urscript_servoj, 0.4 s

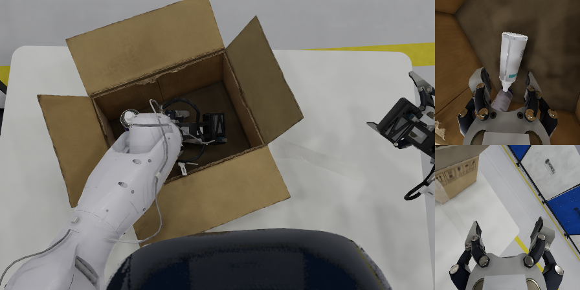R joints -59 -51 87 -89 -89 -37 4, 549 -319 260, 79 46 -41, 61 -61 51, 107. L joints 13 -86 -23 -31 98 -40 -22, 572 88 42, 36 -15 -92, -93 2 -37, 75. Camera 247 17 1089, 27 -2 -96, -6 -100 0
servoj([-1.0364, -0.8880, 1.5214, -1.5523, -1.5581, -0.6542, 0.0725]) # right
rq_move(0) # right
servoj([0.2297, -1.4981, -0.4059, -0.5416, 1.7155, -0.6906, -0.3772]) # left
rq_move(75) # left

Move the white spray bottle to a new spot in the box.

servoj([0.1998, -1.5801, -0.3677, -0.3616, 1.7515, -0.6578, -0.2696]) # left
rq_move(184) # left
